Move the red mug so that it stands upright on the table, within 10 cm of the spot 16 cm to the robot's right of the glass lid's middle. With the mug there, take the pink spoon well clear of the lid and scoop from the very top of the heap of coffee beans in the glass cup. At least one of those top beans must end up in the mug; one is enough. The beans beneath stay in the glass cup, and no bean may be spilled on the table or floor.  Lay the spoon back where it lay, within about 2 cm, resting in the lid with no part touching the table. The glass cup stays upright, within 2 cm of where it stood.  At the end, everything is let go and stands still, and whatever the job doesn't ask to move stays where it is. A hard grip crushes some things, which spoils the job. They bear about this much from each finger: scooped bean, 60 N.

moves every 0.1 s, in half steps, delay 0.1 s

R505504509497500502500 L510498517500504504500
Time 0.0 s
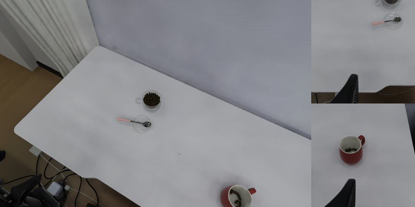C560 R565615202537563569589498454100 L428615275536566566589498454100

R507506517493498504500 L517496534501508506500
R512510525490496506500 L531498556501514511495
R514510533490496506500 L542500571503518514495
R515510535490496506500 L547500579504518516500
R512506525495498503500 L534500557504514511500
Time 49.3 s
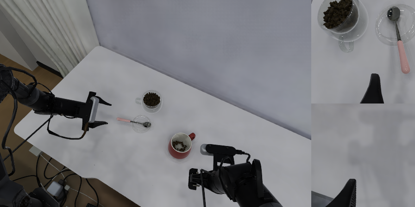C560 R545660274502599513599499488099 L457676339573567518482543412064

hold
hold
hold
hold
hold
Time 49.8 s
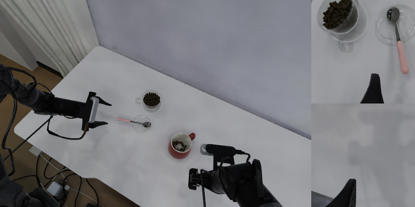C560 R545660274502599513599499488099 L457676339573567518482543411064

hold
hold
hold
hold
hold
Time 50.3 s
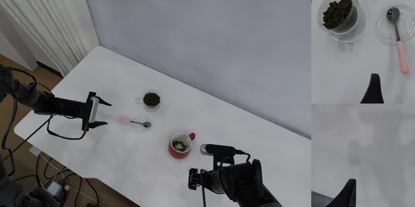C560 R545660274502599513599499488099 L457676339573567518482543411064

hold
hold
hold
hold
hold
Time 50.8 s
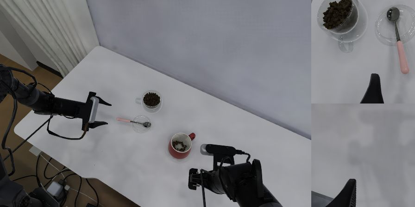C560 R545660274502599513599499488099 L457676339573567518482543411064

done
